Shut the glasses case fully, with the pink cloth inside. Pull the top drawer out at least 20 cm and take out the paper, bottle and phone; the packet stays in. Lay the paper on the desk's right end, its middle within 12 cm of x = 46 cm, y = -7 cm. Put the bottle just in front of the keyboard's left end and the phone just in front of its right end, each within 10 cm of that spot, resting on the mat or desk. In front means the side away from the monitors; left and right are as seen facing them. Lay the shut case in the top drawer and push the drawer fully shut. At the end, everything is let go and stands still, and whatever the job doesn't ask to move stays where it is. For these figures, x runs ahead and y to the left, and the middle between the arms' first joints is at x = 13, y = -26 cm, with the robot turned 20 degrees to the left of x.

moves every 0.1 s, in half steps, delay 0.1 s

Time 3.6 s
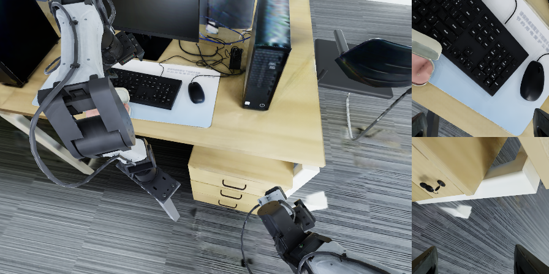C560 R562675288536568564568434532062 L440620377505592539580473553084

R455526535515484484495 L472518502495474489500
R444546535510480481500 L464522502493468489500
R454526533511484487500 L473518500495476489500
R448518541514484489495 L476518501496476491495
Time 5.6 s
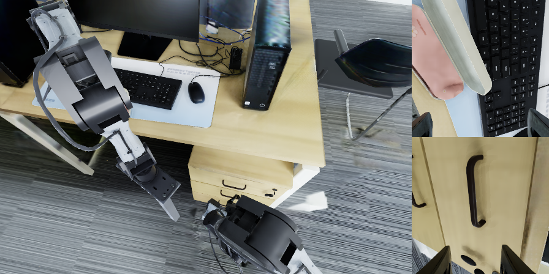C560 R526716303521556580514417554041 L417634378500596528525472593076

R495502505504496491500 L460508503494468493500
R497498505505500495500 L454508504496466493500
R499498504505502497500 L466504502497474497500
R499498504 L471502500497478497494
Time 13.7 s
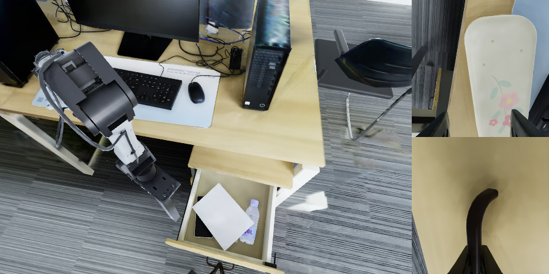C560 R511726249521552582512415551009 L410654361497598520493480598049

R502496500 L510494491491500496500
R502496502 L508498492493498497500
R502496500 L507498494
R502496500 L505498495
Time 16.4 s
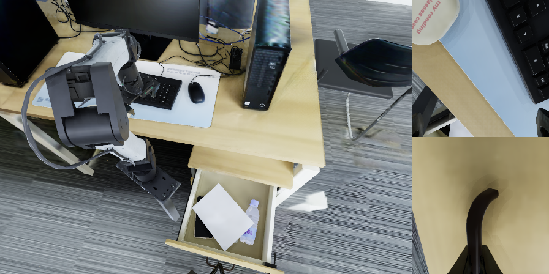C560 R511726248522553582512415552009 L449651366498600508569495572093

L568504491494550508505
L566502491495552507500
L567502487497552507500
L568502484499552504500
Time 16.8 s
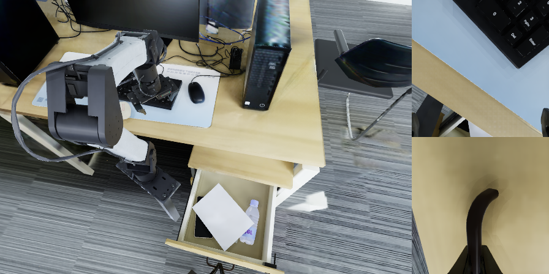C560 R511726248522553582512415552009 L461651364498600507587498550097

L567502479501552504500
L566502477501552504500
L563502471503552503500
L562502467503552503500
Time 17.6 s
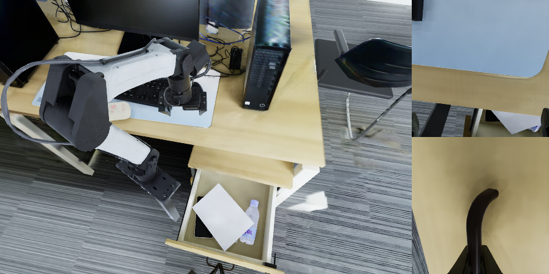C560 R511726248522553582512415552009 L485650355501599510600499495097

L548524448502552502500
L545530445504552501500
L542536443504552499500
L542540443503552497500
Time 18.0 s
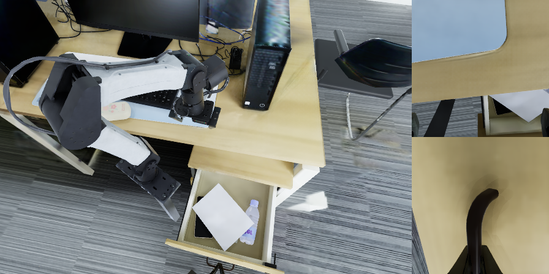C560 R511726248522553582512415552009 L493653346504599510594500467097

L542546443503552495500
L542550441505554495500
L543552439505554495500
L545552438503554493500
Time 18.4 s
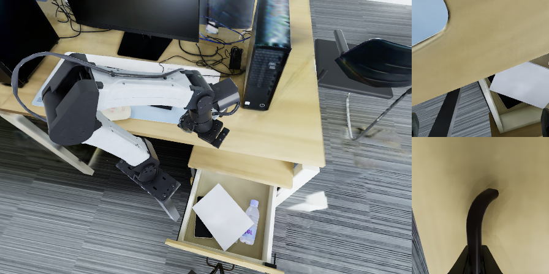C560 R511726248522553582512415552009 L500659335508599510581500441097

L546554440503552495500
L545556438503552495500
L545558436503552493500
L545556438503552493500
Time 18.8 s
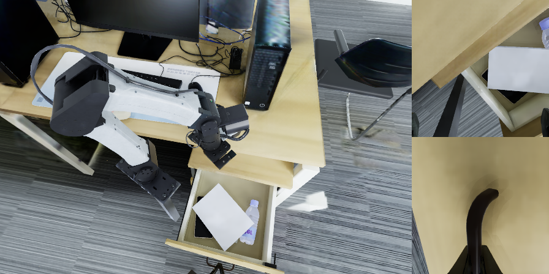C560 R511726248522553582512415552009 L506666325511599508561500421097

L547556438501554494500
L549556436501554494500
L547556434501556494500
L546554432500556492500
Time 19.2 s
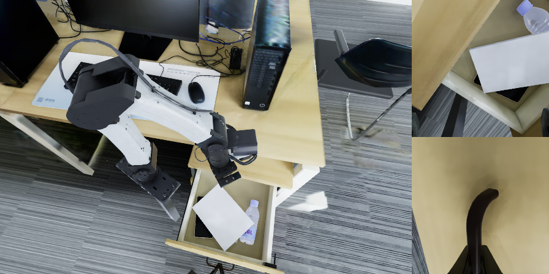C560 R511726248522553582512415552009 L513674315514599506537500407097

L546554432500556492500
L548552432498556492500
L538536450496540493500
L541528454496538491500
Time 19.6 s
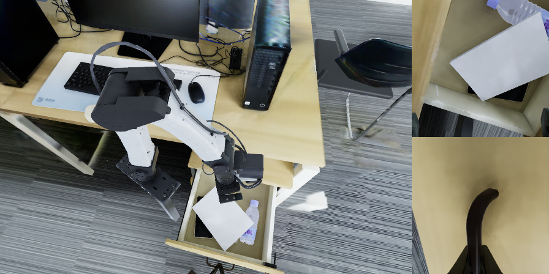C560 R511726248522553582512415552009 L518683305514599503512502401097

L543522455495536489500
L540528452496536493500
L528522463497528495500
L523518468497524495500
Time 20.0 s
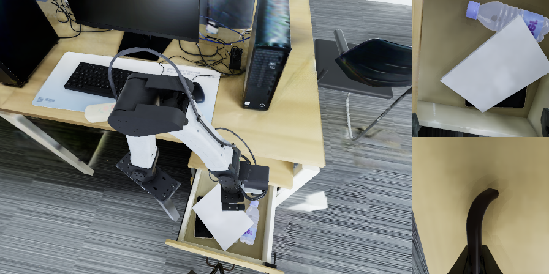C560 R511726248522553582512415552009 L523686300518598501497502400097

L520516473497522495500
L518518471495522497500
L516518472495520497500
L515516474495518497500
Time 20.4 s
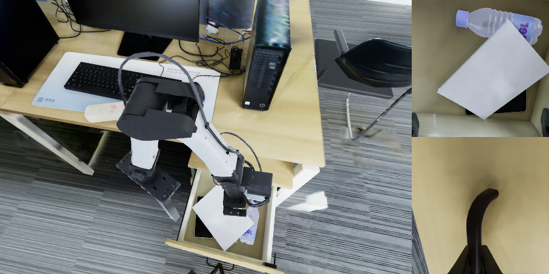C560 R511726248522553582512415552009 L526688297519598500489502401097

L513516475496518499500
L511516477496518499500
L511516477496518499500
L508514480496514499500
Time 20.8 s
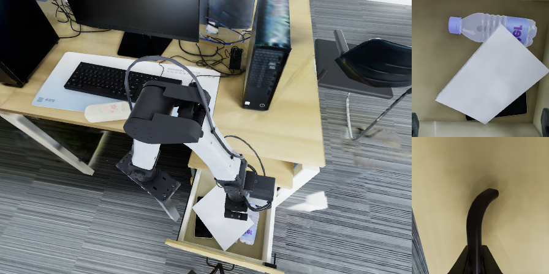C560 R511726248522553582512415552009 L527689295519598499482502402097

L505510485496510499500
L503508487496508499500
L502508489496506499500
L502508489496506499500
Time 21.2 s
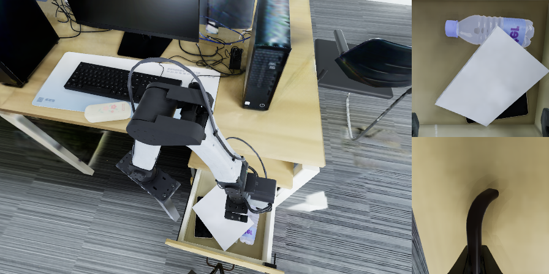C560 R511726248522553582512415552009 L528689295519598498480502402097

L500508490496506499500
L498508492
L497506495
L495504497
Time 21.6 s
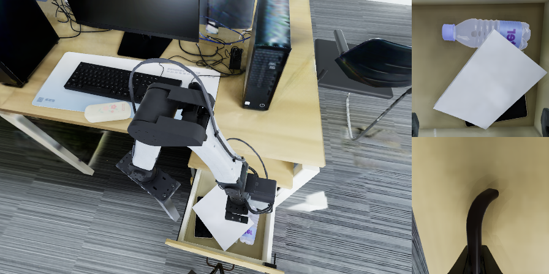C560 R511726248522553582512415552009 L529690293520598497478501402097

L494504499
L492504502
L493504504
L493504504
L495502503
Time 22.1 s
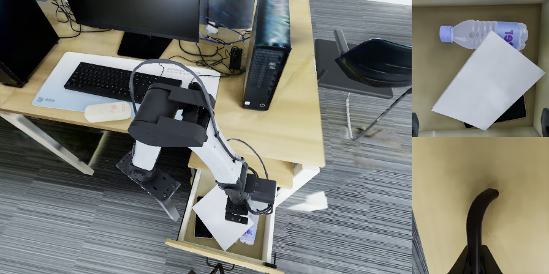C560 R511726248522553582512415552009 L529690293520598496477500403097

L497502503
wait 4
L501514506496512509500
L504530509491526516500
L509540510486538522496
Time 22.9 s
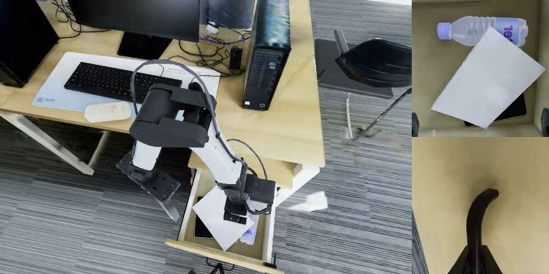C560 R511726248522553582512415552009 L527693294515599494473498404097

L517538511483544522500
L517534504480548521494
L511534504481552523500
L503536503479552525495
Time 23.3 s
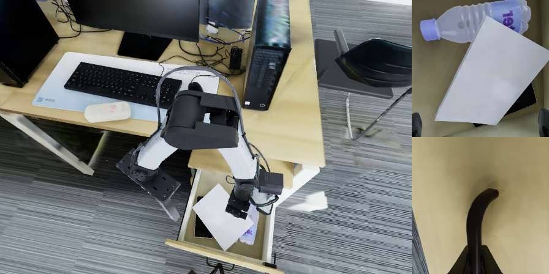C560 R511726248522553582512415552009 L530701296502599485456488411091

L499536506480552527500
L495532505480550527500
L491524504481544525500
L486516503483538522500
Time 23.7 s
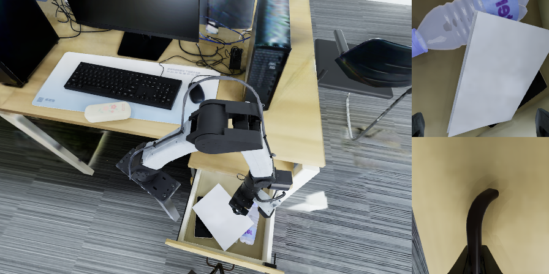C560 R511726248522553582512415552009 L533709298486597479439475425088

L484506502488526517500
L486504501489520515495
L486502501489518515494
L492506502489518517500
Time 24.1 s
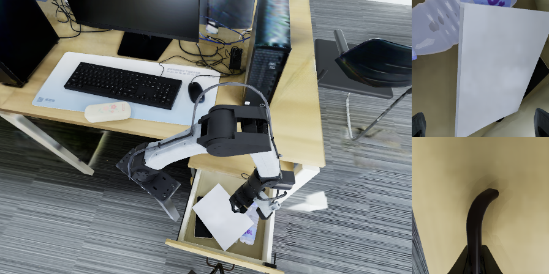C560 R511726248522553582512415552009 L532711298478595478431469434083

L493508504489518517500
L491508504489516517500
L486502503491514516500
L486496501493508514500
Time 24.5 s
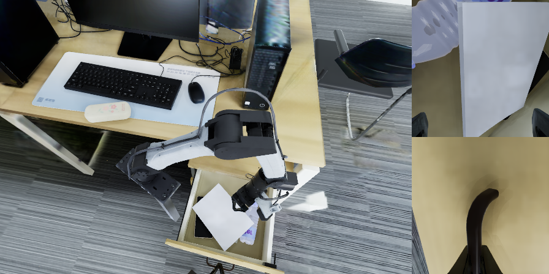C560 R511726248522553582512415552009 L533714299472593477427464442083

L485492499494504510500
L487490499494500510500
L489490498495500507500
L489490498495498507500
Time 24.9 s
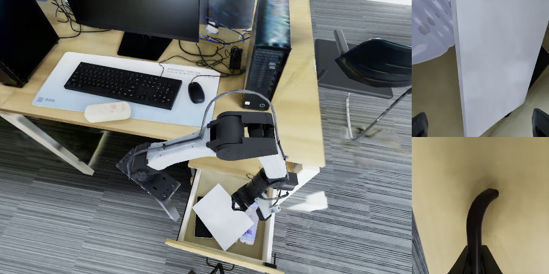C560 R511726248522553582512415552009 L532714299469592477427462444083

L492494500497498507500
L496494499
hold
hold
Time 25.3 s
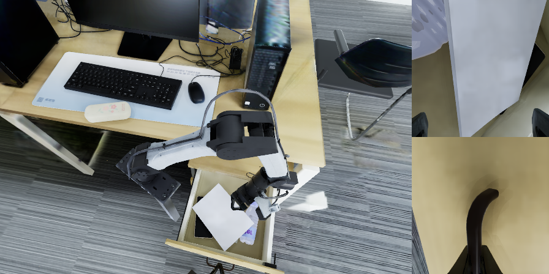C560 R511726248522553582512415552009 L532713299467591476428459444083

hold
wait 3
L493518495
L486534491500496498500
L480556484
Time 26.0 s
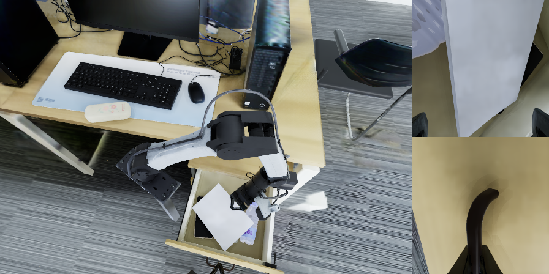C560 R511726248522553582512415552009 L531714299467591475429458444083

L475570479
L476580477
L479584472
L490558476501500494500
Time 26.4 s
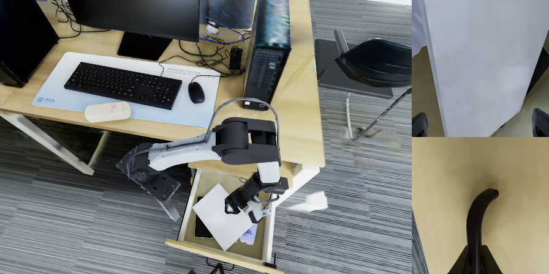C560 R511726248522553582512415552009 L525724297465590475430457443083

L488534474501498494500
L486514473500498492500
L489506478501498494500
L500500484501498494500
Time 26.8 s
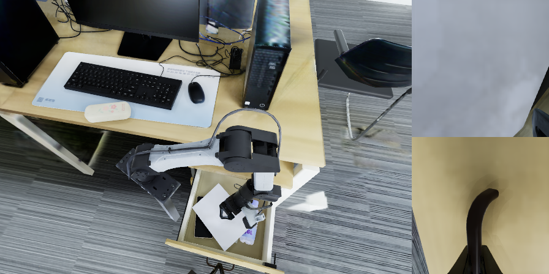C560 R511726248522553582512415552009 L520731294464590475430456443083

L521498493500498492486
L527500500500498492486
L530500505498498492475
L530504507499498494482
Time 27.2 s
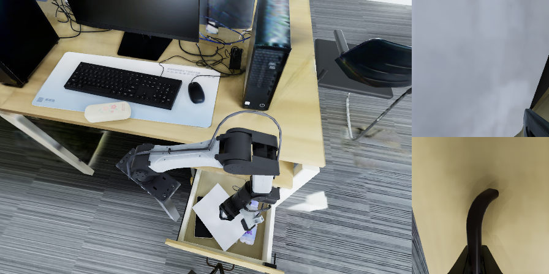C560 R511726248522553582512415552009 L522731293466591475429458443062

L523506511499498496473
L513508513500500500482
L509508514500502502473
L509506514500502502482
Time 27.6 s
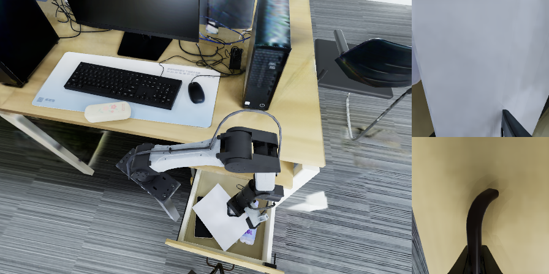C560 R511726248522553582512415552009 L526732294468591474429459442031

L512506516502502500473
L512506516502502500482
L507504513502502500495
L504504509
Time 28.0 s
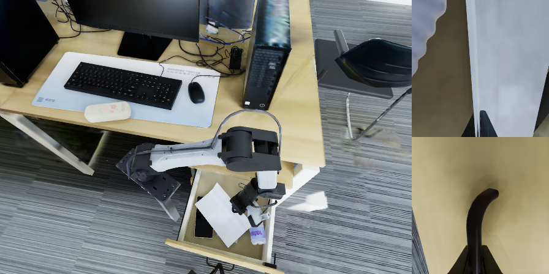C560 R511726248522553582512415552009 L528733296468591473430458442002

L497464503
L496426499504502499500
L496394493513496493499
L511370487521492485499
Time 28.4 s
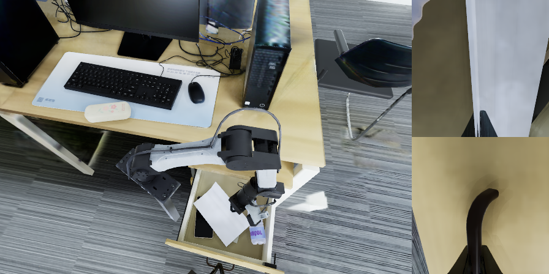C560 R511726248522553582512415552009 L525727296466590473431457442002

L519370483532486476499
L516380482535484476499
L509388486539480475499
L510392491541476474499
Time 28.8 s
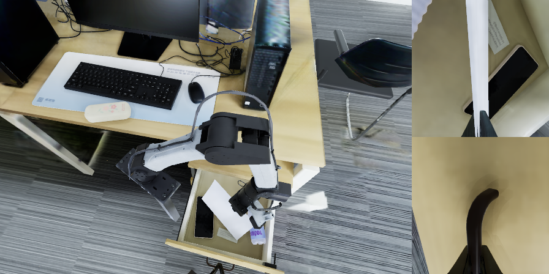C560 R511726248522553582512415552009 L526708292476596484430472434002

L511422502532480480499
L510454508522484487499
L507482513515488493499
L502492516511492495499
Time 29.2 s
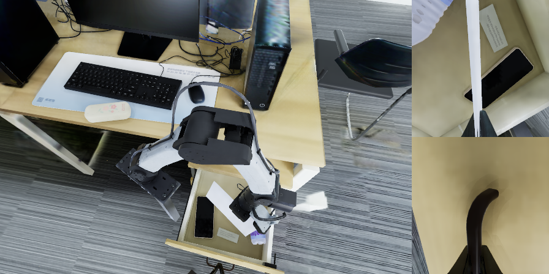C560 R511726248522553582512415552009 L527699290483598493433483428002

L503490514509496494499
L505490511507496494499
L508490506505498493499
L513488503502498491499
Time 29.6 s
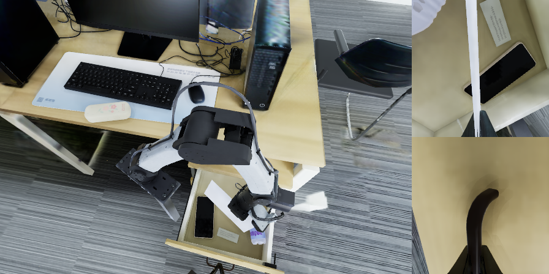C560 R511726248522553582512415552009 L526699292482598496434486426002

L512490499501500494499
L510496498
L508500498
L505502497
